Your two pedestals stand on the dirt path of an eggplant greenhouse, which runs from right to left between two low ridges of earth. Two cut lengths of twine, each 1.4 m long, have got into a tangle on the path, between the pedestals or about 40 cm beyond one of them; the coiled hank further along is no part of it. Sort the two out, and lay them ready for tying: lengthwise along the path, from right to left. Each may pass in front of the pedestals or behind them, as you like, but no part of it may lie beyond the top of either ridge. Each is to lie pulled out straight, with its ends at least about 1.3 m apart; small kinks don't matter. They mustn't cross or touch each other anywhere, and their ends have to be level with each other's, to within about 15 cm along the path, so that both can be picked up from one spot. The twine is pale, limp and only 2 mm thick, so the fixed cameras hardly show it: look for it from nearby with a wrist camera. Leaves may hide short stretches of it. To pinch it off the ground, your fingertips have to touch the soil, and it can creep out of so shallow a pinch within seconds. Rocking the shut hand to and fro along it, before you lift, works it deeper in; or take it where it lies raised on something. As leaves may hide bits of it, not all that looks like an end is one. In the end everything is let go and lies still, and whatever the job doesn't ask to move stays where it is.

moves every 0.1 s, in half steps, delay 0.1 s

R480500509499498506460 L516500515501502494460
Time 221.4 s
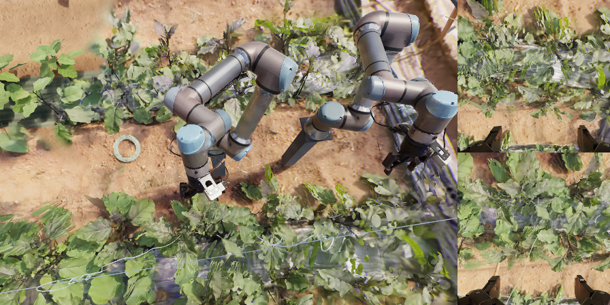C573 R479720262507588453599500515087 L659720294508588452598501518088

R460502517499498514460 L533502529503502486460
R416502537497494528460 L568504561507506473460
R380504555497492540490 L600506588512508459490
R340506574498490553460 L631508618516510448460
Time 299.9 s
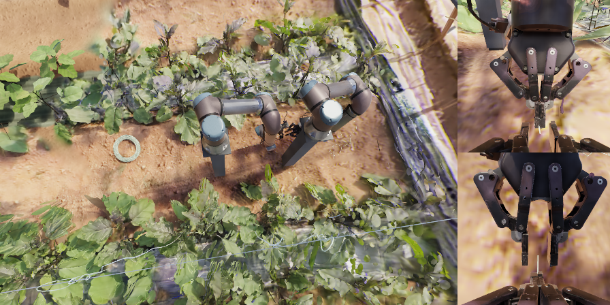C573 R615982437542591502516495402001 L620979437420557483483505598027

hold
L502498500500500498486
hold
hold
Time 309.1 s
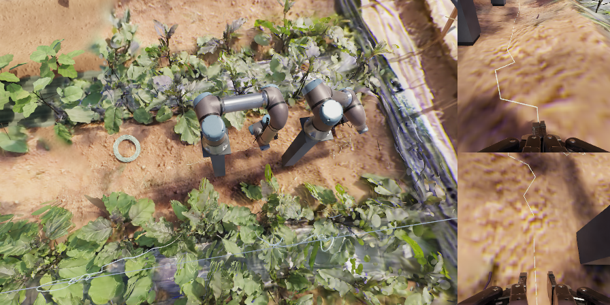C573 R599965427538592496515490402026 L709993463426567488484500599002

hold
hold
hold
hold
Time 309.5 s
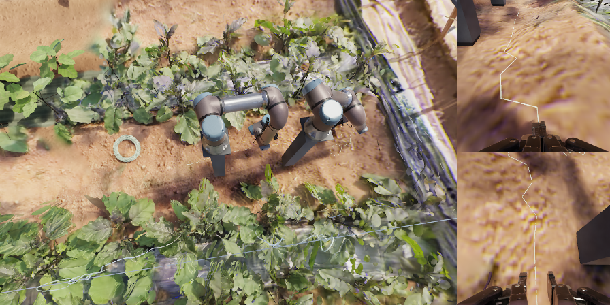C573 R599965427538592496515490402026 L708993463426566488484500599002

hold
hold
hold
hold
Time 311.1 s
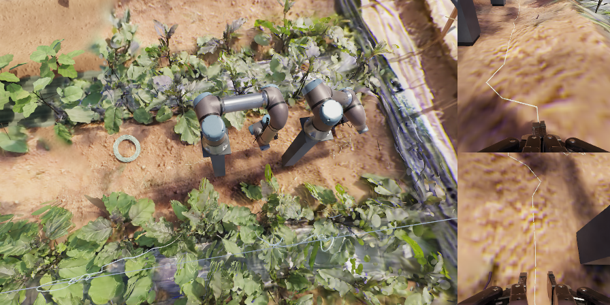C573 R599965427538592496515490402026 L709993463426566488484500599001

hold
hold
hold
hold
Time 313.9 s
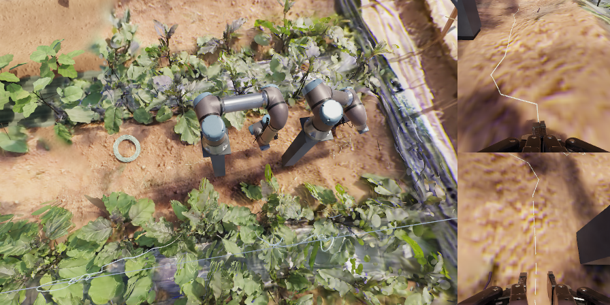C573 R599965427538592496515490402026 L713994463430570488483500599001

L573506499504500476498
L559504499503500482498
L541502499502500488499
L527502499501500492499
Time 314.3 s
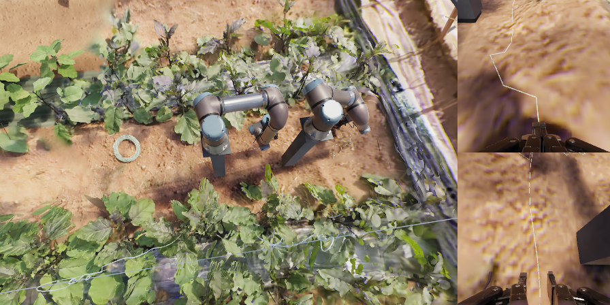C573 R599965427538592496515490402026 L722995463437577489483500599001

L516500499
L510500500
L506500499
L506500499
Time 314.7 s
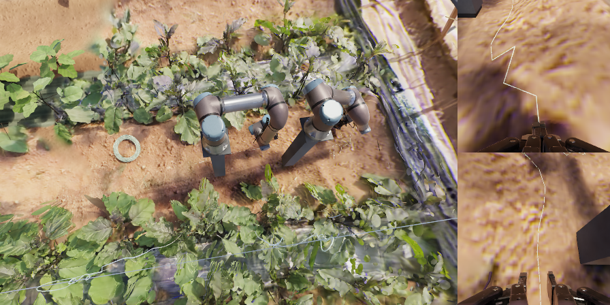C573 R599965427538592496515490402026 L724995463439579489483500599001

L504498499
hold
hold
hold
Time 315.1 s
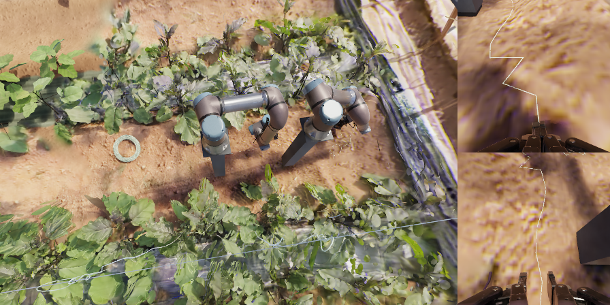C573 R599965427538592496515490402026 L724995462440579490483500599001

hold
hold
L506488499500500498514
L514474499501502494508
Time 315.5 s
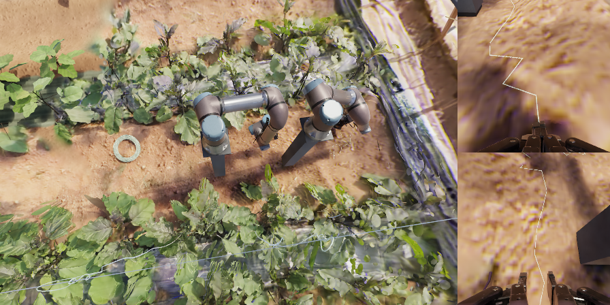C573 R599965427538592496515490402026 L724995462440579490483500599001

L534444494503502484508
L551418489505502474508
L576404473508500457500
L597396459509500443500
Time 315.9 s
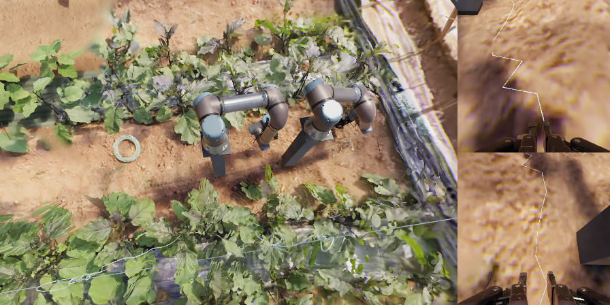C573 R599965427538592496515490402026 L728989462444582491484500599010

L616400444511500429500
L629406430513500421500
L632416425513500417500
L632424423513500417500
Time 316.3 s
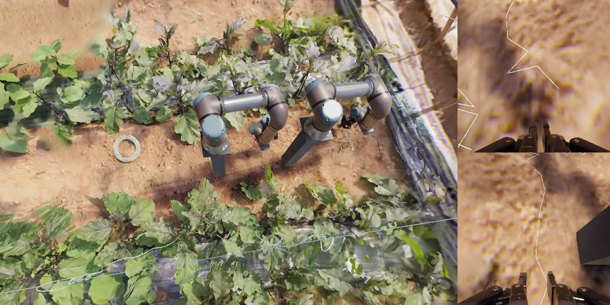C573 R599965427538592496515490402026 L741978456468595495484500599009

L617436430512500425500
L603446438510500435500
L580458452508500449500
L562468463505500462500
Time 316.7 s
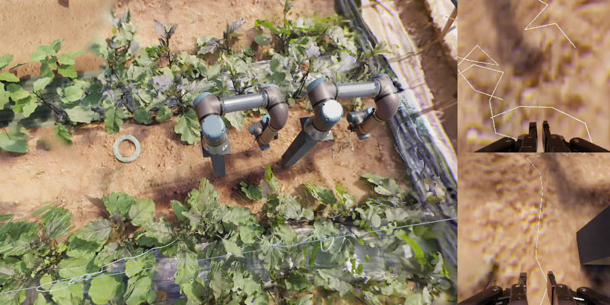C573 R599965427538592496515490402026 L756970448500600500484500599009

L539480477505500474500
L523488486503500486500
L510496492501500492500
L503500496
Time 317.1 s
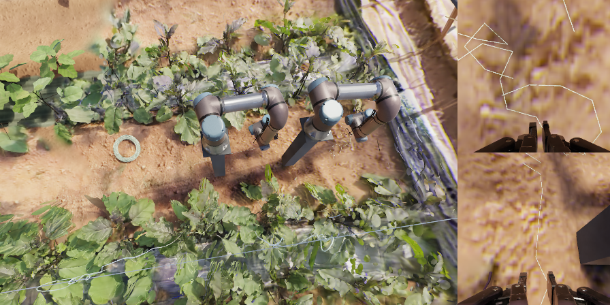C573 R599965427538592496515490402026 L762967444513599502484500599009

hold
L496504499
L496504499
L496504499
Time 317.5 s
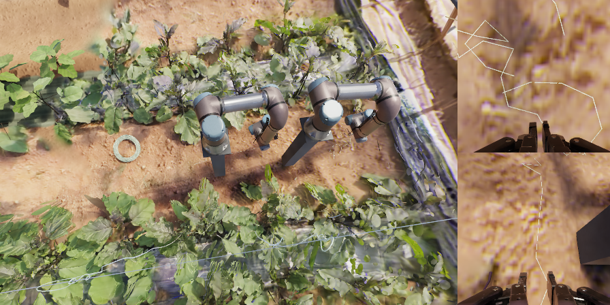C573 R599965427538592496515490402026 L763967444514599502484500599009

L496502499
hold
hold
hold
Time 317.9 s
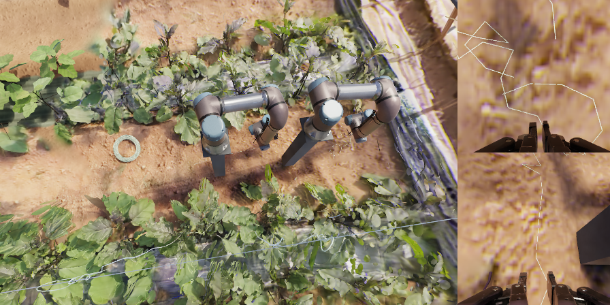C573 R599965427538592496515490402026 L762967444514599502484500599009

hold
hold
hold
hold
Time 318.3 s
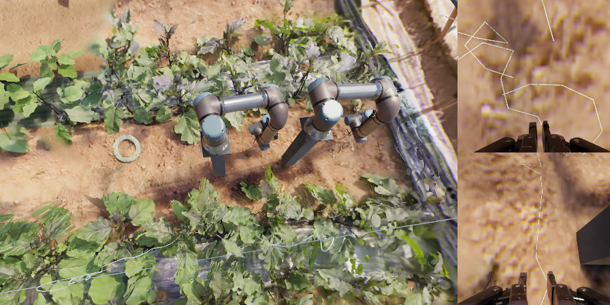C573 R599965427538592496515490402026 L762967444514599502484500599009

hold
hold
hold
hold
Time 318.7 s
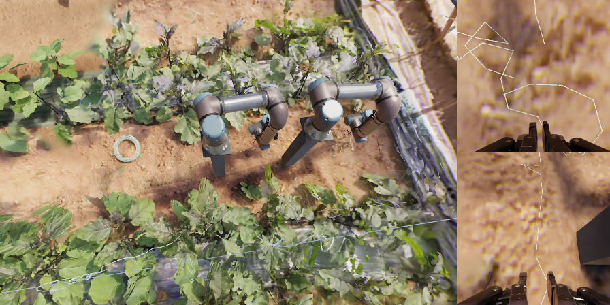C573 R599965427538592496515490402026 L762967444514599502484500599009

hold
hold
hold
hold
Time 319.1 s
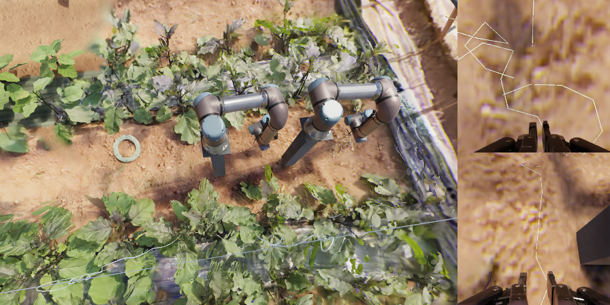C573 R599965427538592496515490402026 L762967444514599502484500599009

hold
hold
hold
hold
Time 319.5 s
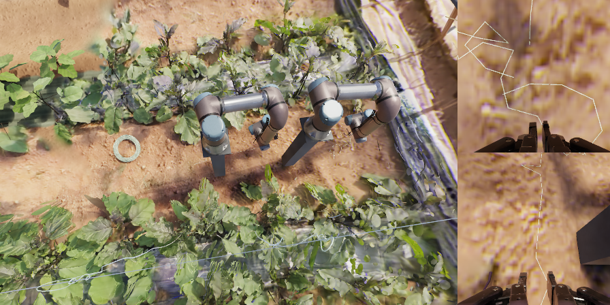C573 R599965427538592496515490402026 L762967444514599502484500599009

hold
hold
hold
hold
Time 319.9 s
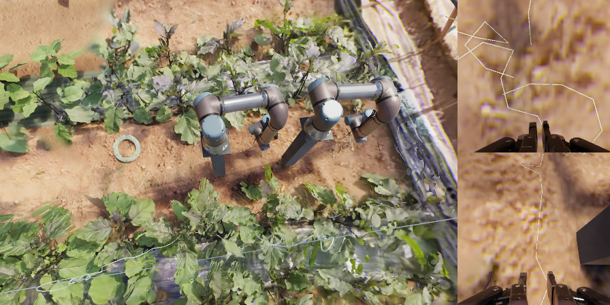C573 R599965427538592496515490402026 L762967444514599502484500599009

hold
hold
hold
hold
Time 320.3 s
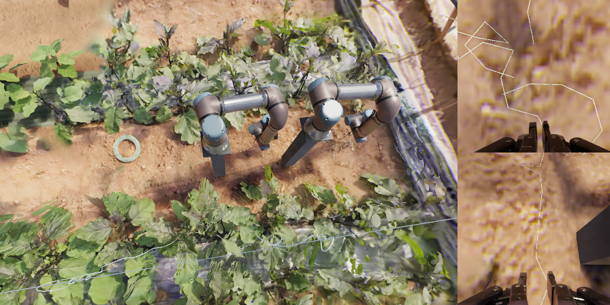C573 R599965427538592496515490402026 L762967444514599502484500599009

hold
hold
hold
hold
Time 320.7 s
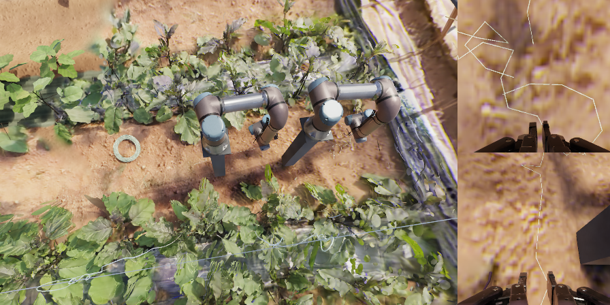C573 R599965427538592496515490402026 L762967444514599502484500599009

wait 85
L498502502502510500500
L496502501502520500500
L491504504506542503500
L487506506508560503500
L482508509509580504500
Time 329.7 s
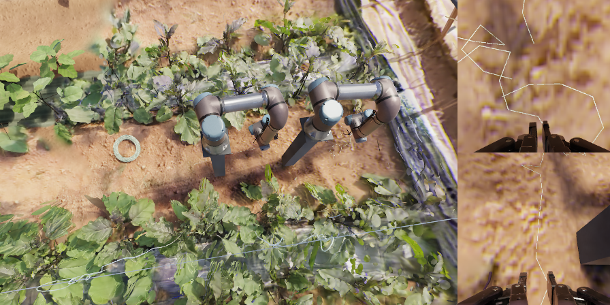C573 R599965427538592496515490402026 L762967444514599502492499600009

L478510510511594504500
L475510512513604505500
L475512512513608505500
L475512512513612505500
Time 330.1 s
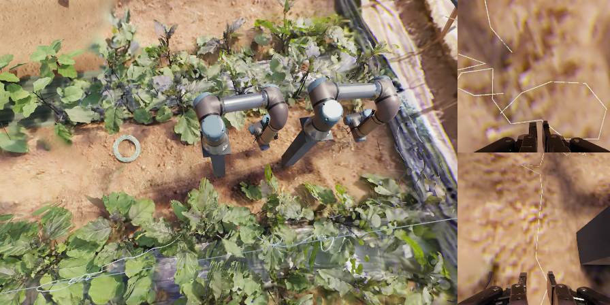C573 R599965427538592496515490402026 L760968445513599502529495596009

L475512512513612505500
L475510512513612505500
L475510512513612505500
L475510512513612505500
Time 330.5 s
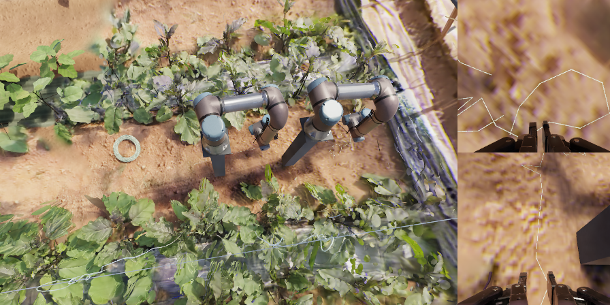C573 R599965427538592496515490402026 L757970446512599502569491572009

L473512511511614504500
L473512513511614504500
L473512513511614504500
L473512511511614504500
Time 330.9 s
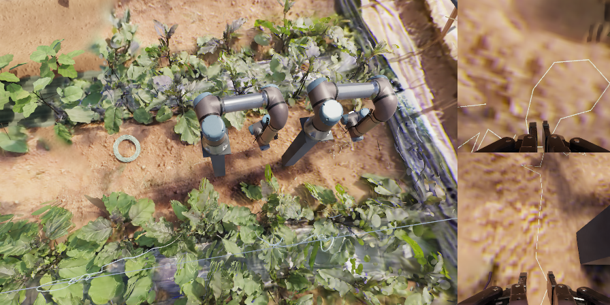C573 R599965427538592496515490402026 L754971447510599502594490532009

L475510512511614504500
L475510512511612504500
L475510512509612504500
L473512511509612504500
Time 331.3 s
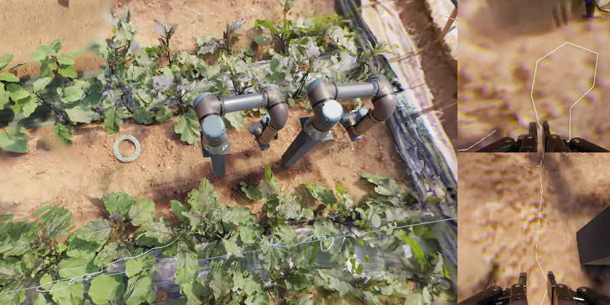C573 R599965427538592496515490402026 L751972449509600502598491484009

L473512511509614506500
L473512511509614504500
L475512512509614504500
L475512512509614504500
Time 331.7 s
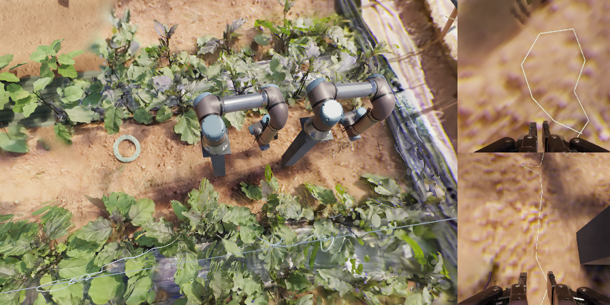C573 R599965427538592496515490402026 L748974450508600501580494440009

L475510512508614503500
L475510512508614503500
L475510512508614503500
L480508509506586503500
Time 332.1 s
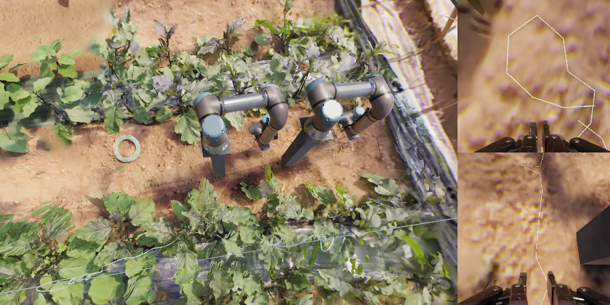C573 R599965427538592496515490402026 L745975452507600501543498410009

L487506506504558503500
L491504502502532502500
L494502501502516502500
L498502502500508500500
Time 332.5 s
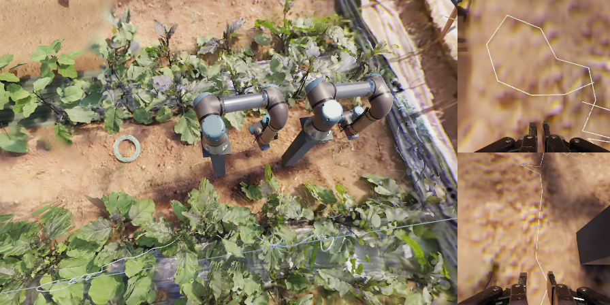C573 R599965427538592496515490402026 L743976452506600501516500401009

L498500500
hold
L493502503502526500500
L489506506504554503500
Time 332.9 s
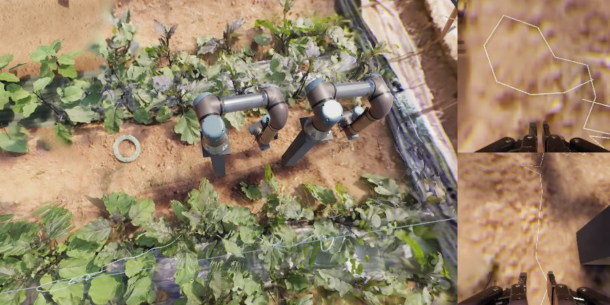C573 R599965427538592496515490402026 L743976452506600501512500401009

L482508507506578503500
L480510510506596503500
L478510510506604503500
L477510512506610503500
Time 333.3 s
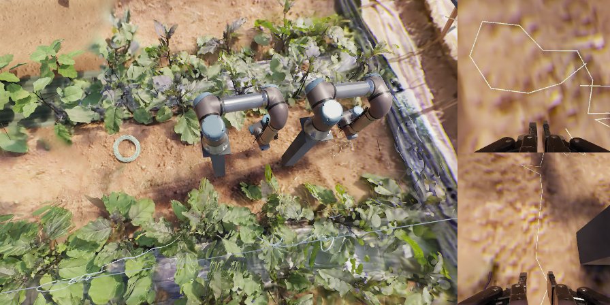C573 R599965427538592496515490402026 L741977453506600501484502401009

L476510510506612503500
L476510510506612503500
L476512510503612505500
L476512510503612505500
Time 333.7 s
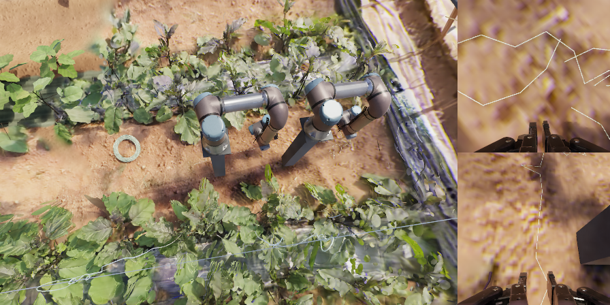C573 R599965427538592496515490402026 L738978454505600501441504420009

L475512512503612505500
L477510512504612503500
L477510512504612503500
L475510512504612503500
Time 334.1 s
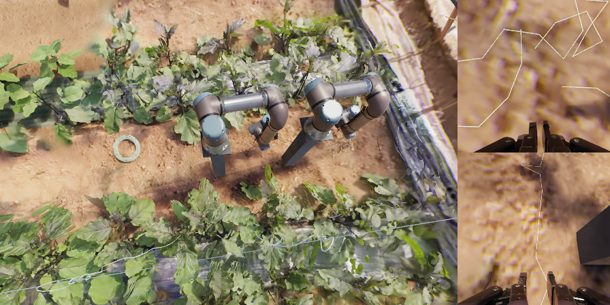C573 R599965427538592496515490402026 L735979456503600500410503456009

L475510512504612503500
L475512512504612503500
L475512512502614502500
L475512512501614504500
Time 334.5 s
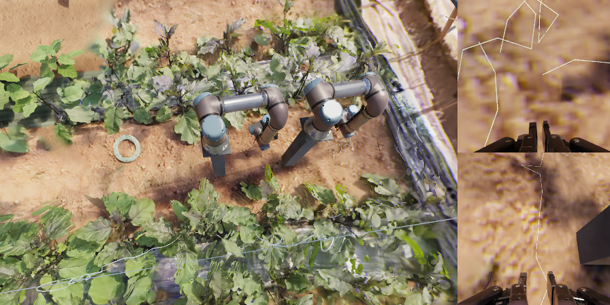C573 R599965427538592496515490402026 L732980457502600500400502502009

L477510512501614504500
L477510512501612504500
L478510510502608502500
L478510510500604502500
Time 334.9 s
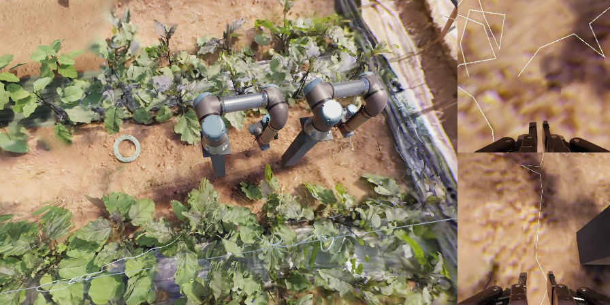C573 R599965427538592496515490402026 L729982458501600500413501549009

L480510509500592502500
L482508509500582502500
L487506506500562502500
L491504504500548502500
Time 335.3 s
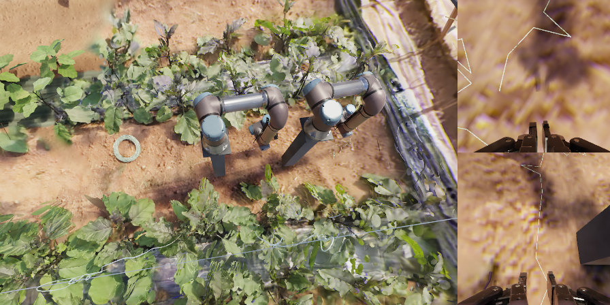C573 R599965427538592496515490402026 L727983459500600500439500579009

L495502503500530500500
L497502504500518500500
L500500502500508500500
hold
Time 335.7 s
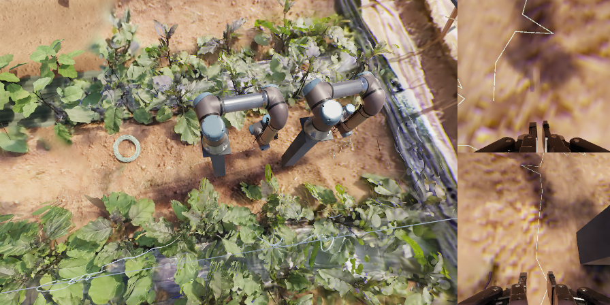C573 R599965427538592496515490402026 L726983460500600500452500588009

hold
hold
L505504485
L510506469
L520514435
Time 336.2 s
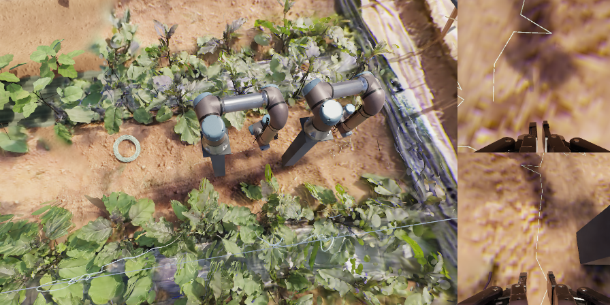C573 R599965427538592496515490402026 L726983460500600500453500588009

L528520403
L528522391
L529522389
L523518407
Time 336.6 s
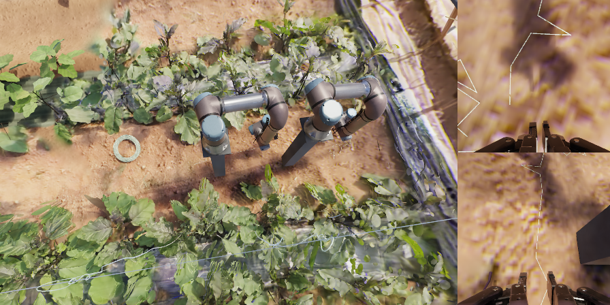C573 R599965427538592496515490402026 L729985450500600500453500588009

L518514426
L511510451
L506506469
L503504482
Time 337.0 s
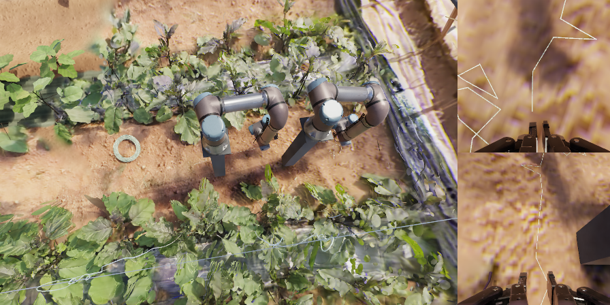C573 R599965427538592496515490402026 L731987441500600500453500588009

L502502490
L501502494
hold
hold
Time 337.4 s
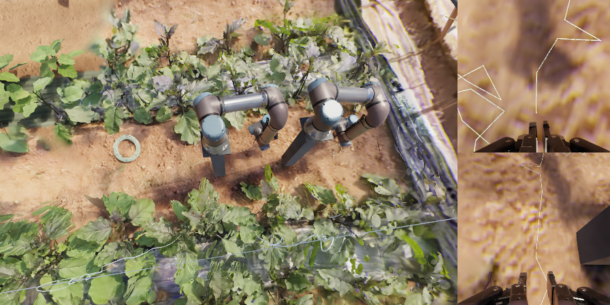C573 R599965427538592496515490402026 L731987440500600500453500588009

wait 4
L494510497504500501500
L487518494
L481528490508500501500
L478534488508500501500
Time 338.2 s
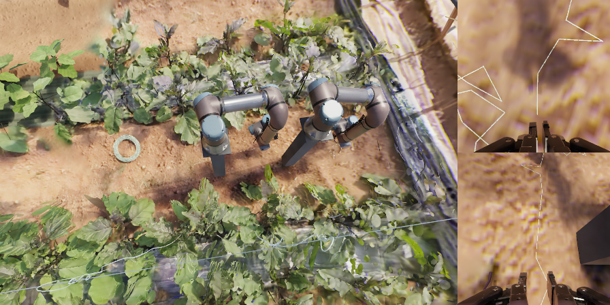C573 R599965427538592496515490402026 L731989439499600500453499588009

L476536485510500502500
L478534486508500501500
L480532486508500501500
L482532488508500501500
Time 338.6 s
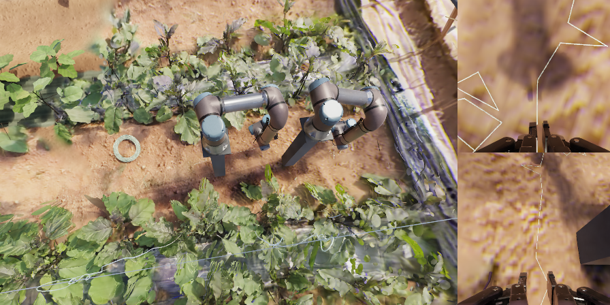C573 R599965427538592496515490402026 L728993437499600504453496588009

L482530488508500501500
L483528491508500501500
L483526491506500501500
L485524491506500501500
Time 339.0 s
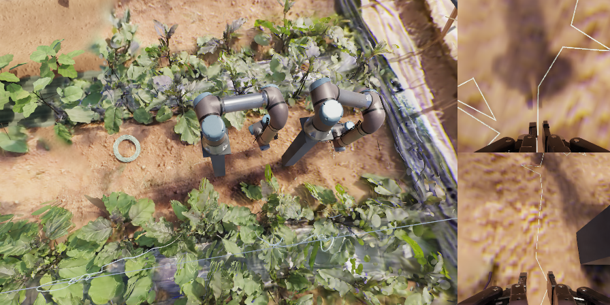C573 R599965427538592496515490402026 L726996436498600507453493588009

L487522492
L487518494506500501500
L489516494
L491514494
